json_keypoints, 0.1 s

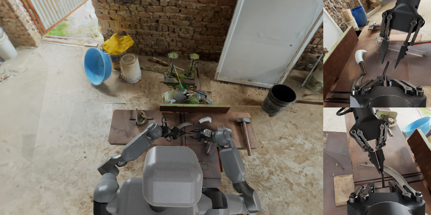R 485 -219 127, 40 52 -76, 92 -24 32, 34. L 496 -180 118, 26 -78 -57, -96 -14 -25, 8. Camera -89 -3 1350, 55 0 -84, 2 -100 1
{"right": {"points": [437.3, -280.9, 217.8, 460.5, -212.2, 118.4, 509.7, -225.0, 135.5]}, "left": {"points": [464.5, -87.0, 186.1, 482.3, -182.4, 114.1, 509.4, -178.5, 121.2]}}

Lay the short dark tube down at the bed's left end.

{"right": {"points": [447.0, -302.5, 225.6, 467.1, -238.3, 120.9, 527.1, -249.4, 146.5]}, "left": {"points": [467.9, -48.9, 192.7, 491.3, -141.3, 119.2, 510.5, -137.9, 123.6]}}
